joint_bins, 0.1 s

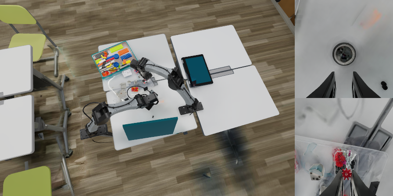R joints 45 136 123 -80 11 107, 336 -105 76, 9 -18 -98, -88 -48 1, 14. L joints -79 121 96 -47 -8 -24, 112 -67 78, 20 -28 -94, -81 -59 0, 25. Camera -166 31 1160, 28 -9 -96, -23 -97 2

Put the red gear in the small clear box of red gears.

128 128 126 129 128 129 23 128 129 128 128 129 129 79
